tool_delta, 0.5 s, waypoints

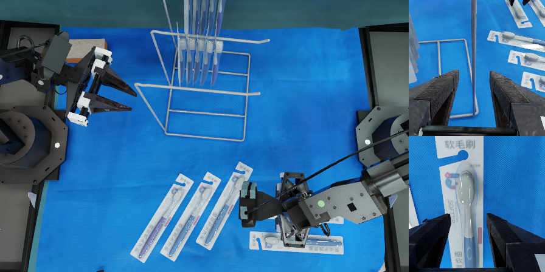R 195 731 2, 1 100 0, 7 0 100, 33. L -146 579 216, 93 25 -26, -27 -2 -96, 27. Camera 768, 1 97 24, 100 -1 0

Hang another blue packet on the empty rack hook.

R499500526501499500492 L501498541500500500499
